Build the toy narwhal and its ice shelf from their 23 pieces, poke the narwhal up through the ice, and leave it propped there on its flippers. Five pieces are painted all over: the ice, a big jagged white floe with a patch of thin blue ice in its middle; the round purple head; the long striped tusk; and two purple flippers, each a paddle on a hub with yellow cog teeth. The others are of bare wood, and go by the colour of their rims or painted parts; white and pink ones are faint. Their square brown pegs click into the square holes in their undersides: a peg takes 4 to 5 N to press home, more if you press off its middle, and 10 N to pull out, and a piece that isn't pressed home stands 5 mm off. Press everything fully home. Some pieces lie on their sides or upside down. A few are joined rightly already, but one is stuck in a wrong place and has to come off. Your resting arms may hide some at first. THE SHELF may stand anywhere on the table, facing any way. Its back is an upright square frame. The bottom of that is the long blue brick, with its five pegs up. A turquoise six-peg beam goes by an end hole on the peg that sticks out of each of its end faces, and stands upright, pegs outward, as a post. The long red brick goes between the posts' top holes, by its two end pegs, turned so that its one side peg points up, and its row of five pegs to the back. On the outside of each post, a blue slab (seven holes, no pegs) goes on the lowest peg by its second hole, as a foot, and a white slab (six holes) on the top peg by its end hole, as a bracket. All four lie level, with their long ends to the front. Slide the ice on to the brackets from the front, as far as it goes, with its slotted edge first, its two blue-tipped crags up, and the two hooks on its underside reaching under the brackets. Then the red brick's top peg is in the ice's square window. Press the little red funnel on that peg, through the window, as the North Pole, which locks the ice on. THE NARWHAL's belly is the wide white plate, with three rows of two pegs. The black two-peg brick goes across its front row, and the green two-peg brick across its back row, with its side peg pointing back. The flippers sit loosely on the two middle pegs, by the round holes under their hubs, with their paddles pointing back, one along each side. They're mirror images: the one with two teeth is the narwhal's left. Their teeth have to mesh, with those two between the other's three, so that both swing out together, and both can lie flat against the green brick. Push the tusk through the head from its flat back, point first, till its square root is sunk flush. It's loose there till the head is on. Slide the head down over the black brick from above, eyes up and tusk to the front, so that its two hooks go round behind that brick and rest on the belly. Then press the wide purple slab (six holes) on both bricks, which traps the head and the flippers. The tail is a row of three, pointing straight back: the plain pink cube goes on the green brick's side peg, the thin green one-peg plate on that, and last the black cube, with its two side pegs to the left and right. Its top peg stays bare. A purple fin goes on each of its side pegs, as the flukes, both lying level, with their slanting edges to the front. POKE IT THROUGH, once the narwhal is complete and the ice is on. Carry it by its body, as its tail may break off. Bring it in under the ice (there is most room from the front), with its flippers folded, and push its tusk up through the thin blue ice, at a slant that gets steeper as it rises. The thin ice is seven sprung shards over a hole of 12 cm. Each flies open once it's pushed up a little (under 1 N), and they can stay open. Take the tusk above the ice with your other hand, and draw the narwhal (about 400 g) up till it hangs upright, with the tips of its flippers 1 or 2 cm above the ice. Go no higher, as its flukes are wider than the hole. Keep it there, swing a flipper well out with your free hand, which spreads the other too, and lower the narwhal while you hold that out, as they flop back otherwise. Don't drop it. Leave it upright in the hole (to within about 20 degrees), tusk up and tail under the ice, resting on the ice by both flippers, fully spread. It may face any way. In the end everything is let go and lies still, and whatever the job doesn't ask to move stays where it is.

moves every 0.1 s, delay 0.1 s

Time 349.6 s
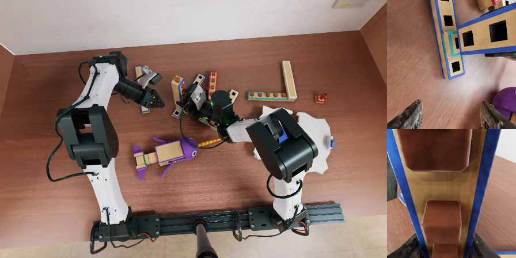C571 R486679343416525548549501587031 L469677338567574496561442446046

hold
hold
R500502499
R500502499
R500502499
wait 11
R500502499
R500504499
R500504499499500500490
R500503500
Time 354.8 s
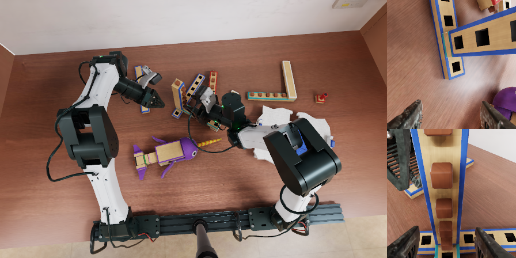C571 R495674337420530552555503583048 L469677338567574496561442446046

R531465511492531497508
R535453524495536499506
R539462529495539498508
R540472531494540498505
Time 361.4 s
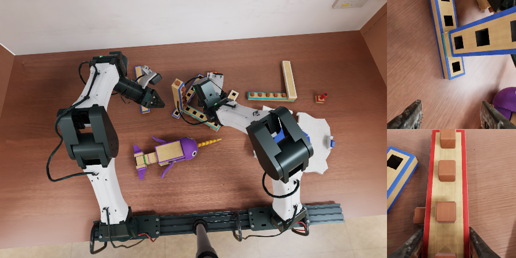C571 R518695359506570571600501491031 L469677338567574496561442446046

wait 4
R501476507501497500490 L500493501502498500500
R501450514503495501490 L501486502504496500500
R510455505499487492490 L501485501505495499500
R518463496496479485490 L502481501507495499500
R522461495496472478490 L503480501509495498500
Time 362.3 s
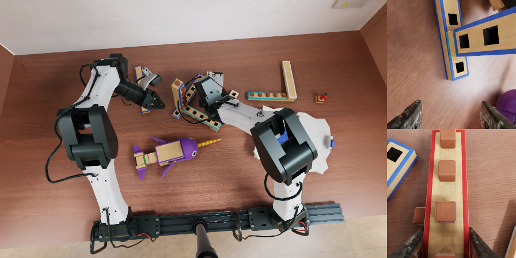C571 R521692357507574567600492499031 L469679338567574500563444447046

R524460491495467473490 L505481500509495497500
R519456490495463471490 L506483498508495495500
R516453489495461471490 L506483497508495495500
R508442493499461470490 L507482495509495495500
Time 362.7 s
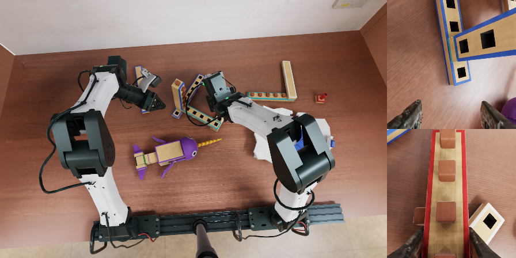C571 R529686350509579560588465533031 L469679338567573509565448445046

R501434497502461469490 L507481495509495494500
R501435495502461469490 L508480493508496494500
R503437494501462469490 L508482492508496494500
R502440490500462469490 L508483491508496494500
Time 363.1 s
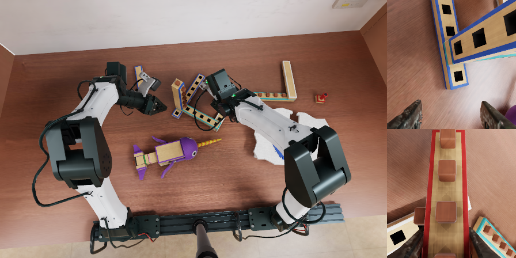C571 R533676344513581557554446564031 L470679336569570519566451443046

R501442489499462469490 L508482490508497494500
R499444487499462469490 L509482489508497493500
R498444487499463469490 L509482488509497493500
R497445486499463469490 L510483486508497493500
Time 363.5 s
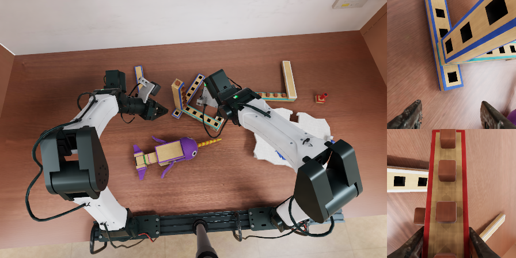C571 R534668336520582554507444582031 L472679333570565528566454441046

R497446486499463470490 L509483484508498493500
R494448484498463470490 L509483484507498493500
R492449483498464470490 L508484484507498493500
R485460485496464469490 L508484484507499493500
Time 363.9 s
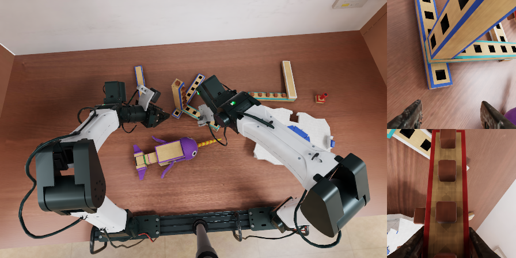C571 R533661328527580554459458581031 L474678328572560535566457439046

R480470488495464468490 L508485483506499493500
R477477494495466470490 L507485485506499494500
R476484500495469472490 L507486486505499494500
R478489506497475477490 L506486488505500495500
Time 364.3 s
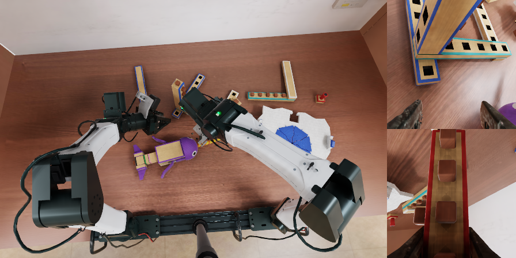C571 R526657323531575558423483562031 L475677323574555540565458437046

R480490510500479482490 L506487490504500496500
R491500506499486487490 L505487493504501496500
R501509502499491490490 L504487495503501497500
R504507500500496495490 L503492496502501498500
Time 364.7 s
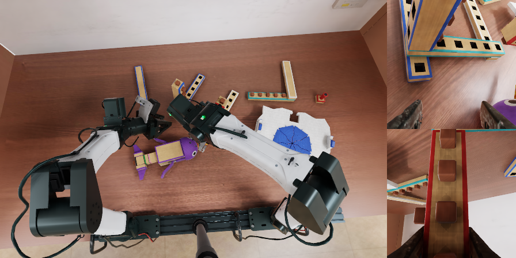C571 R522660324532572561413497549031 L476677320575552541565457437046

R505503499500499497490 L503497497502502499500
R501495502 L503498498502502499500
R500493503 L502498499503502499500
R500493503 L503498498502502499500
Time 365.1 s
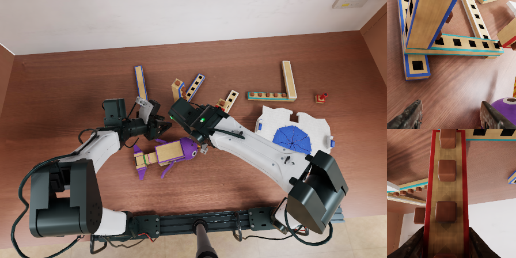C571 R523663323534572560413500549031 L476677320575552541565457437046

R500493503 L503498498
R500493503 L503497498
R500493503 L503498498
R499494502 L503497498
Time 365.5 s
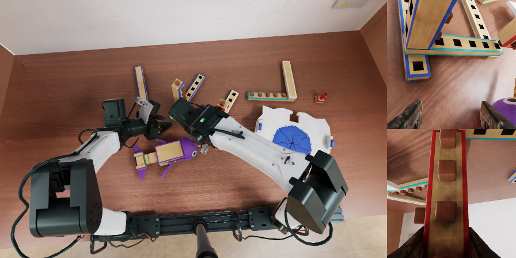C571 R523663323534572560413500549031 L476677320575552541565457437046

R499494502 L503497498
R499494502 L503497498
R499494502 L503497498
R499495502 L503497498
R499495502 L502498498
R499495502 L501498499
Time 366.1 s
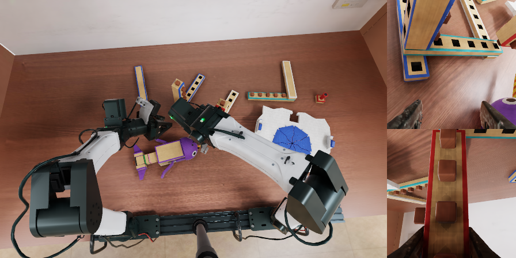C571 R523662323534572561413501549031 L476677319575552540564457436046

R499495502
R499495502
R499495502
R498498501 L500499500
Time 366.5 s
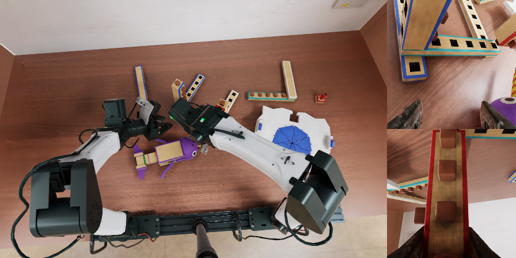C571 R523662323534572561412501548031 L476677319576551540563457435046

R497501501501501502490 L500500500
R497503501
R498503500
R499503500
